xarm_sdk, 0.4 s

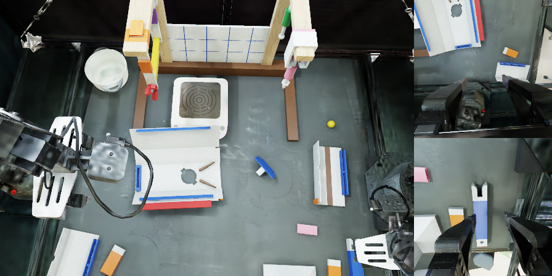R -156 -347 55, 1 0 -100, 3 -100 0, 43. L -60 240 279, -1 -15 -99, -100 0 1, 57. Camera -183 23 836, 36 2 -93, 5 -100 0
right.set_servo_cartesian([-156.4, -347.5, 54.7, 179.9, -0.5, 1.5])
right.set_gripper_position(605)
left.set_servo_cartesian([-59.7, 239.7, 279.0, 179.2, -8.6, -90.0])
left.set_gripper_position(808)

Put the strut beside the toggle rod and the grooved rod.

right.set_servo_cartesian([-160.7, -338.4, 35.5, 179.8, 0.2, 2.0])
right.set_gripper_position(609)
left.set_servo_cartesian([-59.8, 239.7, 279.0, 179.2, -8.6, -89.9])
left.set_gripper_position(820)
